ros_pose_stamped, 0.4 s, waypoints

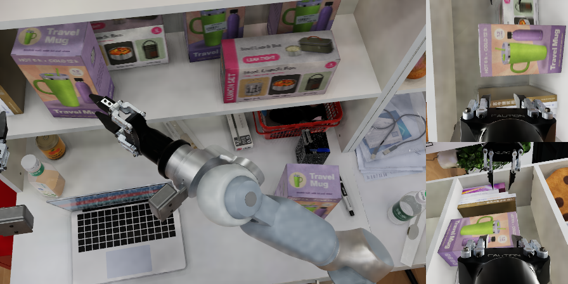R 575 203 524, 69 72 -11, 18 -2 98, 47. L 588 376 532, 98 -2 -17, -17 3 -98, 46. Camera 169 40 1172, 44 -5 -90, -11 -99 0
right_pose: {position: {x: 0.5754, y: 0.2031, z: 0.5241}, orientation: {x: 0.325, y: 0.670, z: 0.636, w: 0.204}}
right_gripper: {position: 0.0466}
left_pose: {position: {x: 0.5876, y: 0.3761, z: 0.5318}, orientation: {x: -0.528, y: 0.555, z: -0.453, w: 0.456}}
left_gripper: {position: 0.0456}

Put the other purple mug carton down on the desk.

right_pose: {position: {x: 0.6530, y: 0.1997, z: 0.5257}, orientation: {x: 0.331, y: 0.668, z: 0.633, w: 0.207}}
right_gripper: {position: 0.0454}
left_pose: {position: {x: 0.6667, y: 0.3659, z: 0.5302}, orientation: {x: -0.470, y: 0.603, z: -0.519, w: 0.382}}
left_gripper: {position: 0.0452}
